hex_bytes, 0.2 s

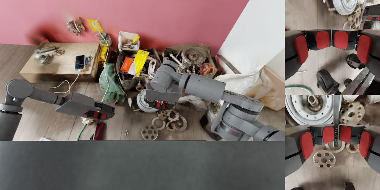R 110 839 399, 2 99 10, 99 -1 -15, 2. L -186 774 310, 65 76 5, 76 -65 -4, 1. Base. Camera 948, 0 86 51, 100 0 0

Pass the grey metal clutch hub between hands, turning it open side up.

8307588658737F34FEFFF800800800800800800FFF800800800
